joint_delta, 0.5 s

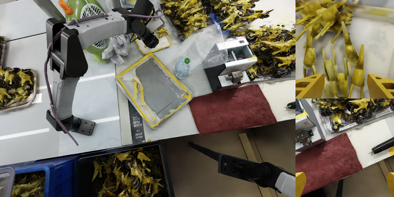R joints -12 77 98 -83 -5 -11, 280 -443 303, 47 -1 -88, 0 -100 1, 94. L joints -26 143 121 -34 2 16, 549 124 36, 49 -27 -83, -65 -75 -13, 49. Camera 78 2 540, 24 13 -96, 23 -97 -7

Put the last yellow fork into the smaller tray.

R500500500500500500501 L500355426438501499501
